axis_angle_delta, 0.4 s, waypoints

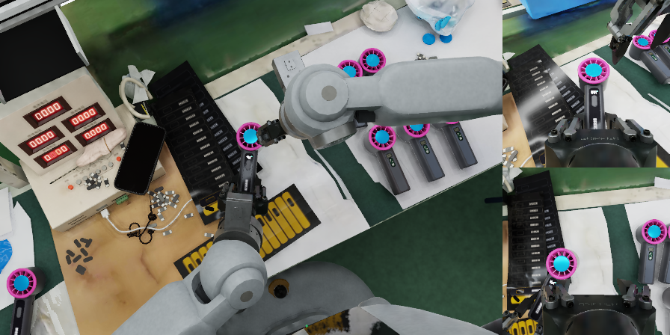R 413 -89 148, 20 1 -98, 1 -100 0, 75. L 370 5 90, 59 -31 -74, -46 -89 0, 34. Camera 173 73 1010, 22 -9 -97, -37 -93 0

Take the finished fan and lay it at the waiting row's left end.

right position: 1.5 6.0 0.3; rotation: -0.57 -0.82 -0.02 0.7; gripper: 7.5
left position: 0.0 0.0 0.0; rotation: 0.83 0.55 -0.09 0.1; gripper: 2.1
